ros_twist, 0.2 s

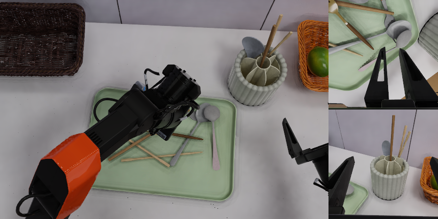R 314 -249 235, 92 38 7, 38 -93 1, 96. L 347 -1 105, 30 -33 -90, 74 -51 44, 17. Camera 71 27 925, 33 2 -94, 5 -100 0

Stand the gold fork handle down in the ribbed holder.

right_twist: {linear: {x: 0.000, y: 0.000, z: 0.000}, angular: {x: 0.00, y: 0.00, z: 0.00}}
right_gripper: {position: 0.096}
left_twist: {linear: {x: -0.048, y: 0.076, z: -0.073}, angular: {x: 0.27, y: 0.75, z: 0.95}}
left_gripper: {position: 0.017}
